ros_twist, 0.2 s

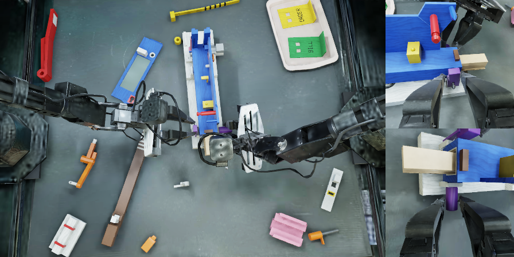R 3 -82 38, 39 45 -80, 88 6 47, 15. L 3 10 69, -6 -91 -40, -100 5 3, 17. Camera -199 8 874, 24 0 -97, -4 -100 -1

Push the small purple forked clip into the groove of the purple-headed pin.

right_twist: {linear: {x: 0.000, y: 0.000, z: 0.000}, angular: {x: 0.00, y: 0.00, z: 0.00}}
right_gripper: {position: 0.000}
left_twist: {linear: {x: 0.001, y: -0.001, z: -0.013}, angular: {x: 0.00, y: 0.00, z: 0.00}}
left_gripper: {position: 0.000}
